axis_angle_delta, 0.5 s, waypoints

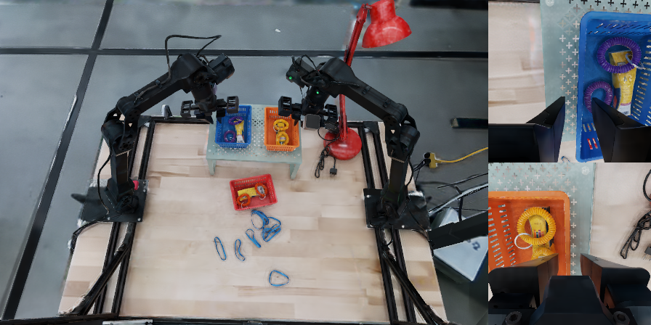R 230 -134 219, -1 18 -98, -3 -98 -18, 23. L 231 140 218, -1 -19 -98, -1 -98 19, 23. Camera -300 40 1019, 43 0 -90, 2 -100 1

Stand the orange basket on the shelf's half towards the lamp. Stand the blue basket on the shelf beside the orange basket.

right position: -4.2 -6.3 3.2; rotation: 0.54 -0.40 0.74 0.4; gripper: 2.4
left position: -4.3 6.5 3.1; rotation: -0.89 0.46 0.01 0.4; gripper: 2.3
